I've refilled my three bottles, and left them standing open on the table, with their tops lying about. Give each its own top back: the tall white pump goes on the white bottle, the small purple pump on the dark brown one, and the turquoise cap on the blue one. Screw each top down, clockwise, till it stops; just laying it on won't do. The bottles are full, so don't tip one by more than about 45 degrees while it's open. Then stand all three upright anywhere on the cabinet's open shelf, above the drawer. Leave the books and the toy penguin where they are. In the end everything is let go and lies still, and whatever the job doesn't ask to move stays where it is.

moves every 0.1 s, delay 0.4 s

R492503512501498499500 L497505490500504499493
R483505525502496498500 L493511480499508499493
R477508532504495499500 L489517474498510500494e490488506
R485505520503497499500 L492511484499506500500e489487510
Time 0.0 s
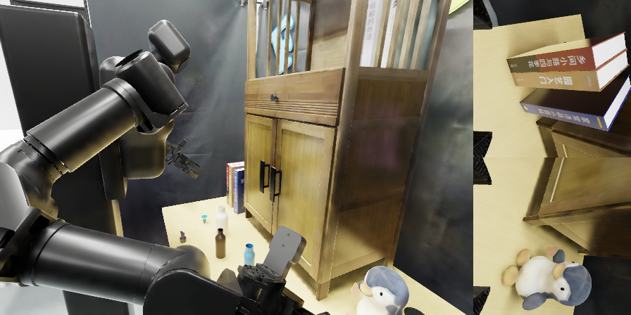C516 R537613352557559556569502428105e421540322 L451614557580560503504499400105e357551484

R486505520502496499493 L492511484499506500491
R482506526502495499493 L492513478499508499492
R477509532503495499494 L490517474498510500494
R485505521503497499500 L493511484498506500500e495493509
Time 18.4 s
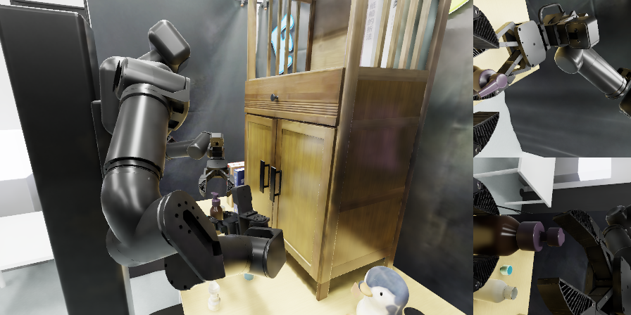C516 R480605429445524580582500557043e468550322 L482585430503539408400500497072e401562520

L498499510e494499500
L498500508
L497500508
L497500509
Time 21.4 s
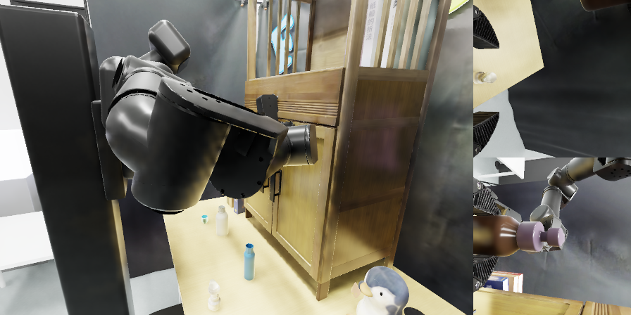C516 R503539438460522589591500541043e483518308 L479583443504539408400501496072e394556525

R511444504500514497490
R511443503500515497490
R511443503500516497490
R511443503500516496490
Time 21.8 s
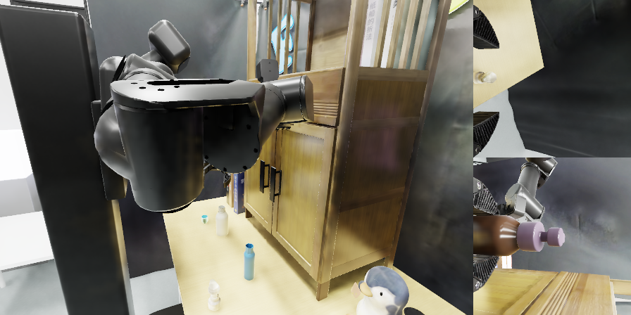C516 R507520440474522594596501526043e481517307 L479583443504539408400501496072e394556525

R511443503500515496490
R512442503500515497490
R513442503500516497490
R512442503499516497490
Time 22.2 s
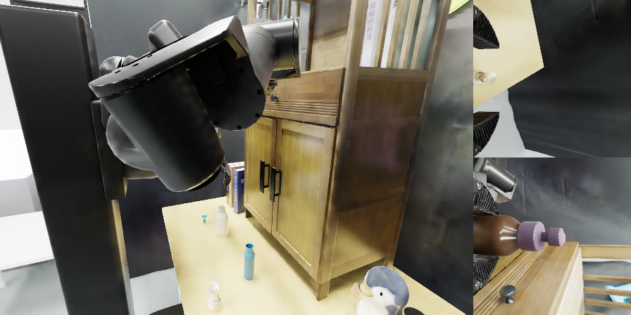C516 R511496442499523597600501501043e485507307 L479583443504539408400501496072e394556525

R512441503500516498490
R508462502500509498490
R503484501501503498490
R501497500
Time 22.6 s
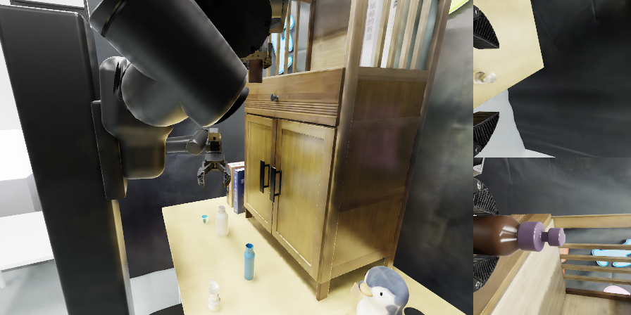C516 R516474444521524595598500478043e489492309 L479583443504539408400501496072e394556525

hold
R501498500
R501498500
hold
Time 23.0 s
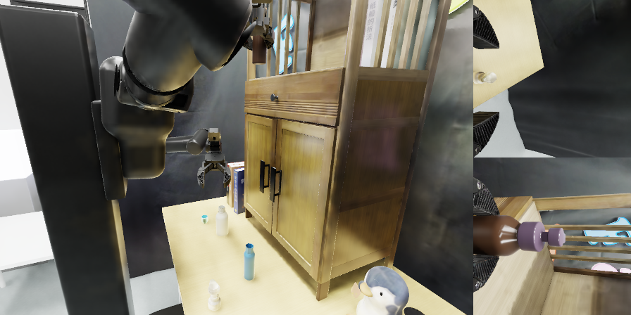C516 R518465444529523593595499470043e489481310 L479583443504539408400501496072e394556525

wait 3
R511501508500503500490
R522501515499507500490
R526505519498509501490
R526505520499509501490
R526506520499509501490
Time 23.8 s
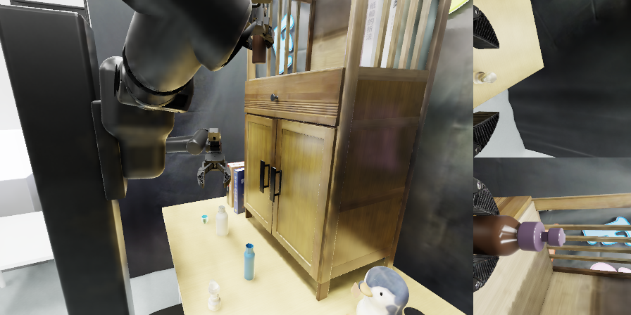C516 R519464445531521593595499468043e490479311 L479583443504539408400501496072e394556525

R526506520498509501490
R526505519499509501490
R526504519499508501490
R526505520499508501490
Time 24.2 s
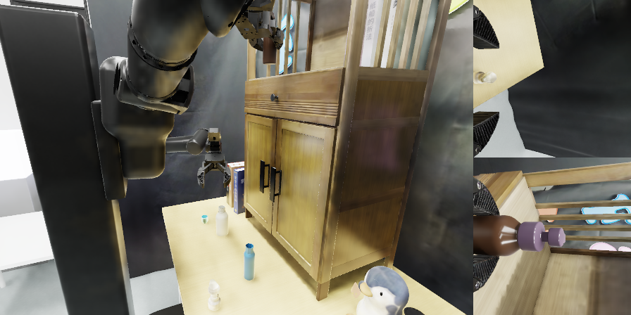C516 R530465454543523587590499456043e492469317 L479583443504539408400501496072e394556525

R527504520499509501490
R525506519499509501490
R523505517499508500490
R516504513499505500490
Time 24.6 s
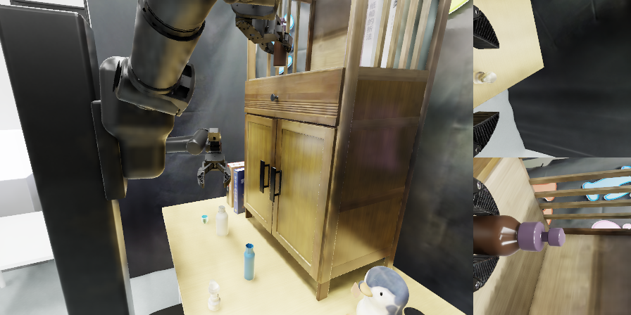C516 R539465461552523582585499447043e495460324 L479583443504539408400501496072e394556525

R513505510499504501490
R512505508499504501490
R510505508499503500490
R507504505
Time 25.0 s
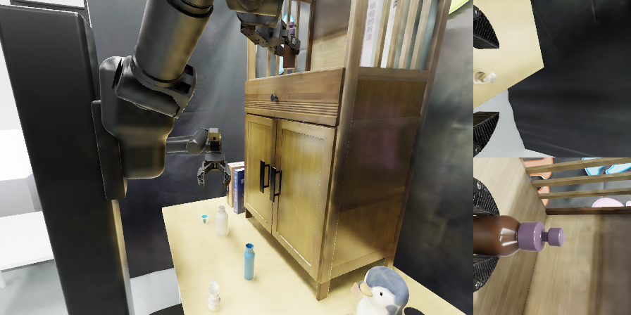C516 R548467469562524575577498437043e498452335 L479583443504539408400501496072e394556525

R504506502
R502507500500501501490
R500508501
R500507501
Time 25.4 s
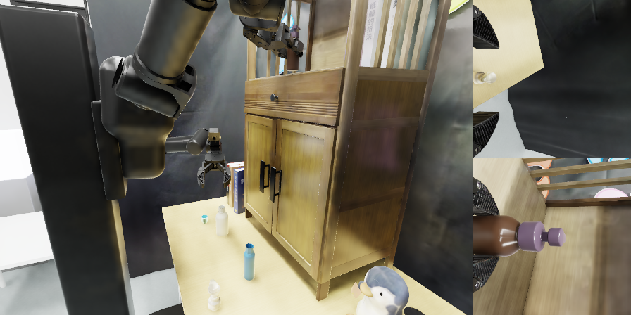C516 R552468471565525572575498434043e500449339 L479583443504539408400501496072e394556525

R500508501
R500508500
R499507500
R500504500
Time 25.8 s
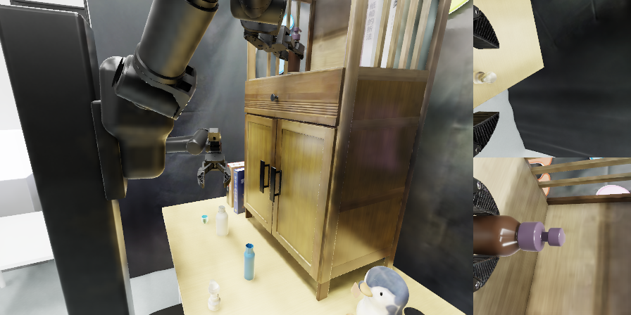C516 R553470471565525572574499433043e501450340 L479583443504539408400501496072e394556525

R500502500500500500531
R500502500500500500531
R500502500500500500528
R500503500499500500513
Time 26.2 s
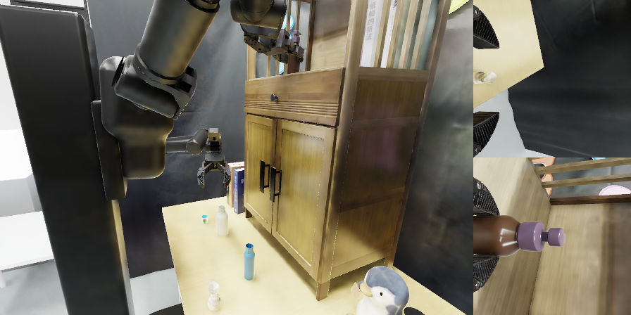C516 R553472472565525572574499433043e501450340 L479583443504539408400501496072e394556525

hold
hold
hold
hold
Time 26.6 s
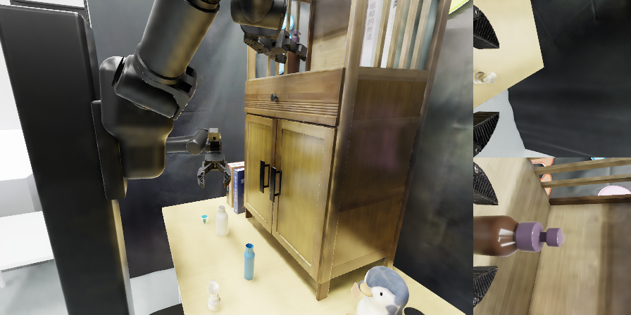C516 R553472472565525572574499433072e501450340 L479583443504539408400501496072e394556526

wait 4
R489498490 L497508512500496500509
R479496479 L493516524499493500509
R473493475 L490522531499491501507
R482493485 L493515519500494501500
R483495486501496499500 L493515519500494500509
R479497481501493500500 L493516524499492499509
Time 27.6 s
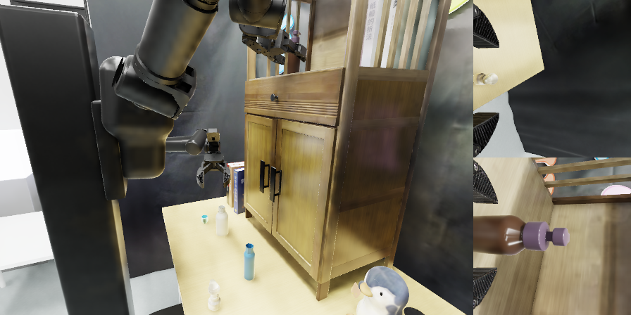C516 R550472469565526571574498433072e500451338 L478585446507539408400502493076e391555526

R475496478501492500500 L490523531500490501507
R484496486501495500500 L493514519500494501500
R483497487501493499500 L493514519500494501510
R478499484501489499500 L493516524499492499509
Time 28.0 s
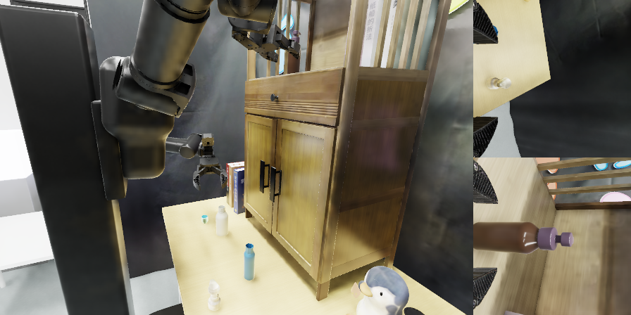C516 R542471460562525574577498437072e496457327 L475592456518538409402502482086e381550527

R476498480502487500500 L490523530499491500507e482496491
R485497487502492500500 L494515519500494501500
R486497487502493499500 L494514519500494501506
R479499484501489499500 L493516525499492499506
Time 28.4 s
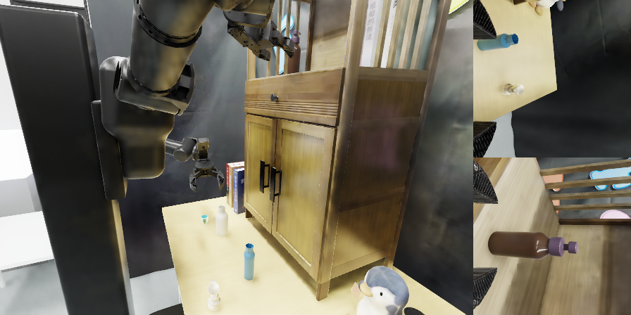C516 R535471454554525580583498444072e493465319 L472597464525537411404503474092e375546526

R477498480501488499500 L491522530499490500505
R486496487501493499500 L494514519499494501500
R491503488500494500500 L494513519499494500500
R490512485497491500500 L493516525499492499500
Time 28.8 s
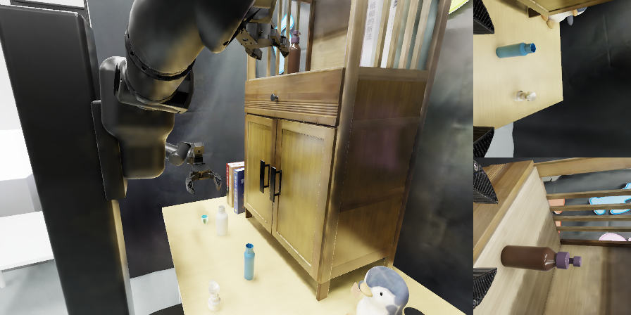C516 R526472447540525588591499459072e491479312 L468605474535536414407503463101e370545524

R490514482497489500500 L491522530498490500500
R494506489499494500500 L495514519499494500500
R498513490497495500500 L495514519499494500500
R498524488494492500500 L494516525499492499500
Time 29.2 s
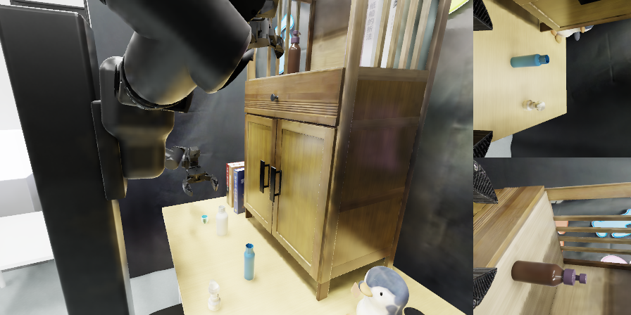C516 R521475441529527592596497471072e489488309 L465611483544535417411503454104e368545521

R500530485493490501500 L491522531498490500500
R500519491496494501500 L496513519499494500500
R500520491496495501500 L498513519499494499500
R499528487493492500500 L497516524499492498500
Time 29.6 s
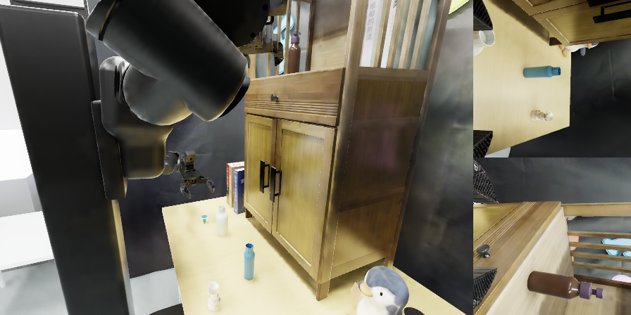C516 R519481436520531593598495480072e488494308 L462616491551533421415502447104e368547518

R499534485492490501500 L494523528498490500500
R498533486492490501500 L501522517498491500500
R497534486492490502500 L509523506498491499500
R497534486492490501500 L512523499498491498500e519522480
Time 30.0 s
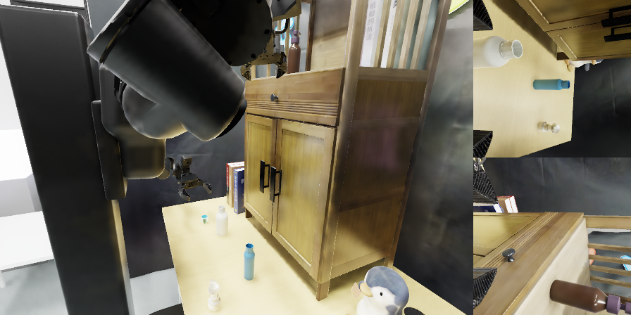C516 R520492431509541591600494493072e488500308 L459624502560531426422502437104e370552515

R498534486492491501500 L517524492498491499500
R497533487492490501500 L523523487497490499500
R497533487493490501500 L525522484497491498500
R497521492496494502500 L515515488498495499500
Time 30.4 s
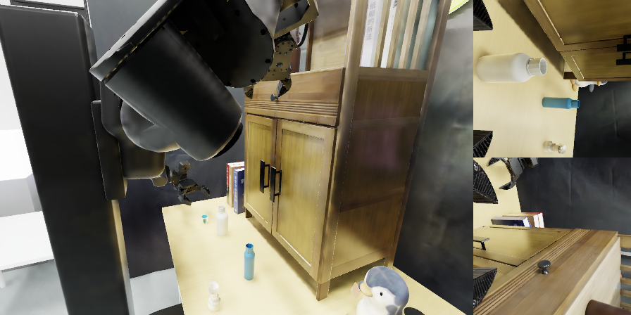C516 R520506424496551586599494508072e487505308 L460633506569529434431501428104e377559509

R495522492496495502500 L507505496
R496528488494493500500 L503500501
R495534487494492501500
R493535488495494502500
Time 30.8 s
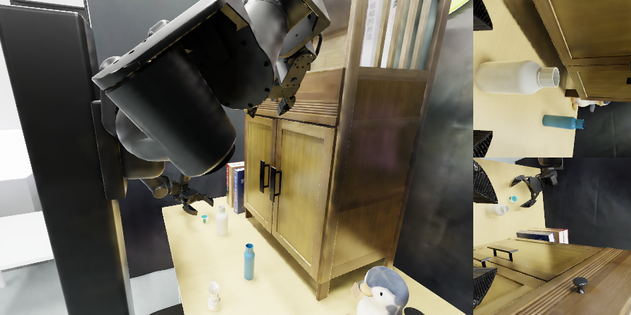C516 R519518419486559579598496520072e486509307 L467642501577526441439499421104e384565503

R491535489496497502500
R490534489497497501500
R489534490499499501500
R488535490
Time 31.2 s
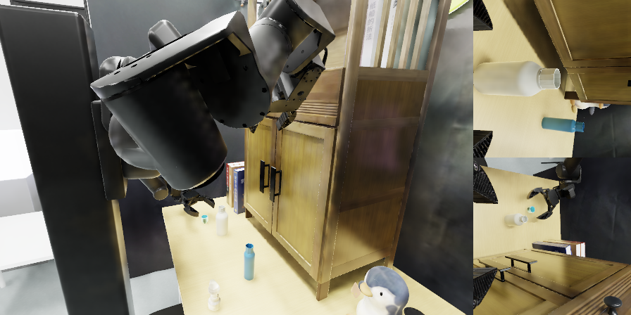C516 R519530414480566573596497529072e483513307 L468642501577525441439500421104e385566502

R486534490500501501500
R485534491501504501500
R484533492503505501500
R484533492503506501500e449513503
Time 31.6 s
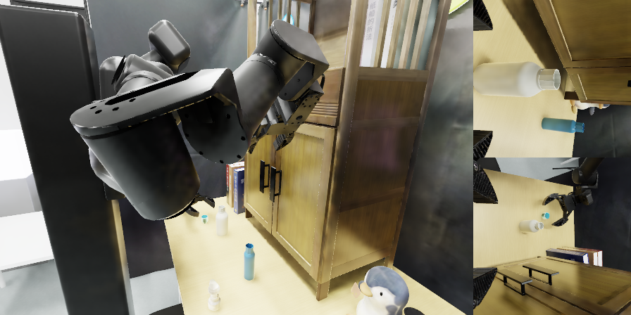C516 R516544409480568570595497530072e474522307 L468642501577525441439500421104e385566502

R488521495502504501500e469503501
R488521494502504501500
R489527493502505500500
R484534492503506501500
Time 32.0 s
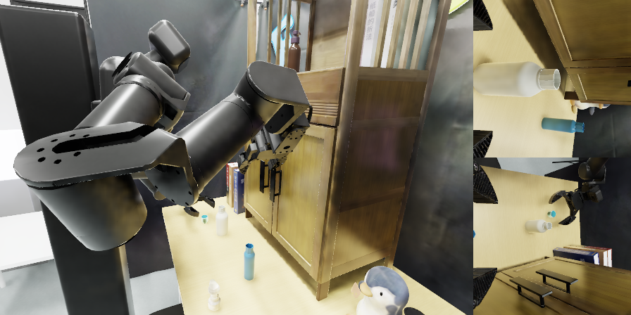C516 R512557406485566573597496523072e458530307 L468642501577525441439500421104e385566502

R488522495502504501500
R489522494502505502500
R489527493502505500500
R485534491503507501500
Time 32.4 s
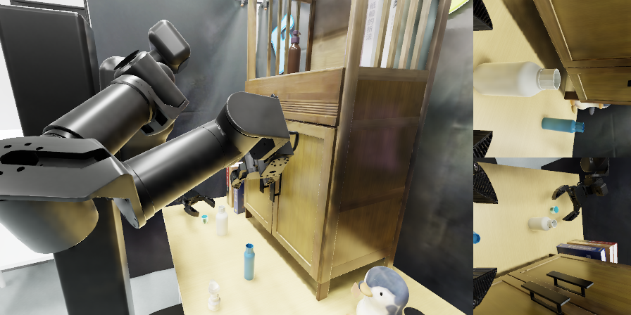C516 R508567403490564576598495517072e443532309 L468642501577525441439500421104e385566502

R489522494502504501500
R489523494502504502500
R489528493503506500500
R485535491503508501500
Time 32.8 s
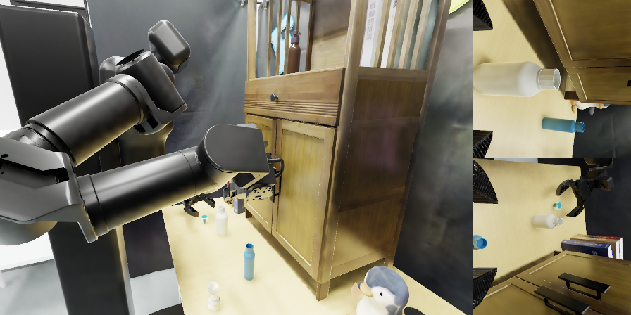C516 R504577400496562578599494510072e431532312 L468642501577525441439500421104e385566502

R489522494502504502500
R489521494503504502500
R489527493503505500500
R485535491503507501500
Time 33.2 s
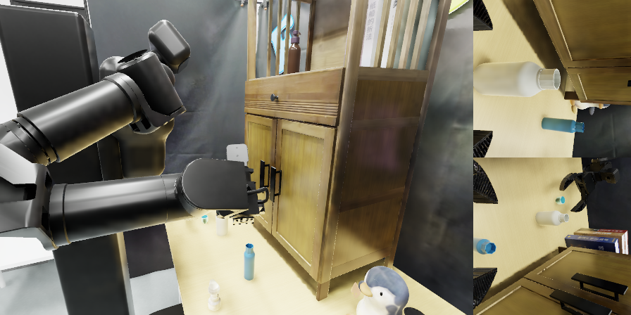C516 R500588397502560580600494502072e421531316 L468642501577525441439500421104e385566502

R490522495503504501500
R490522494503504501500
R490527492503505500500
R486535491504507501500
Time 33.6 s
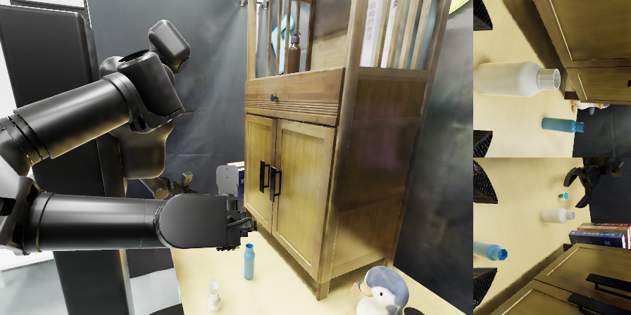C516 R496598394507557582600494495072e415532320 L468642501577525441439500421104e385566502

R492522495503504500500
R491522495503504501500e502503500
R491526493503505500500e504505500
R485535490503505501500
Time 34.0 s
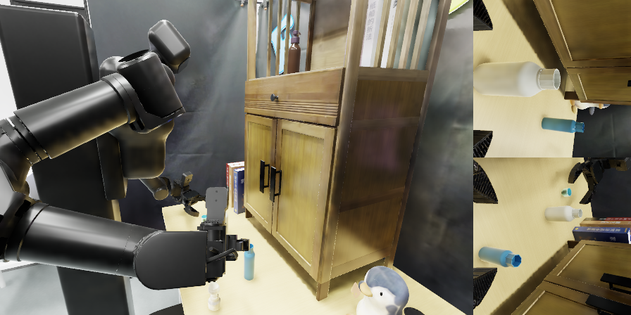C516 R492609391512553584599495489072e412533323 L468642501577525441439500421104e385566502

R491522494503504500500
R492522495503504500500
R491527494504505500500e508513504
R487535491504507501500e511516505
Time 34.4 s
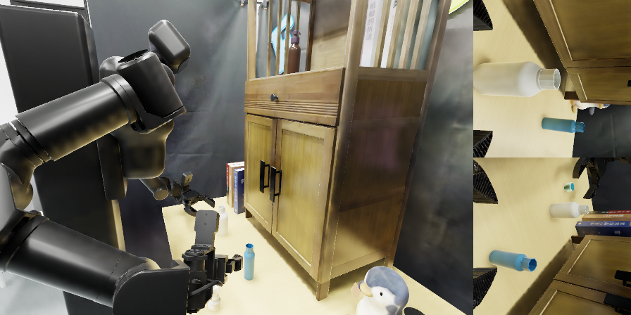C516 R488619388517549585598496482072e412536325 L468642501577525441439500421104e385566502

R491522494502504501500
R491522495502503501500
R491527494504505499500
R488533492504506501500
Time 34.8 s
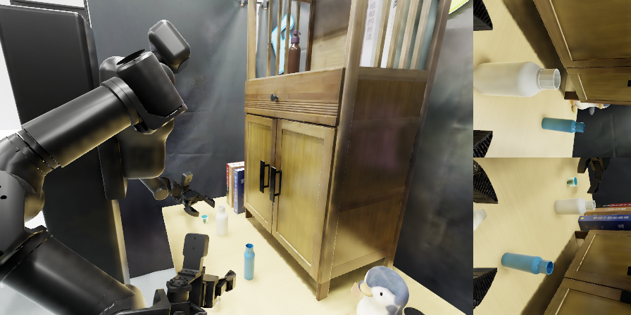C516 R484629386524545586597497475072e414542328 L468642501577525441439500421104e385566502

R493523495502504501500e516516505
R496517496502503500500e516513503
R494516496502503500500
R493517497502503500500
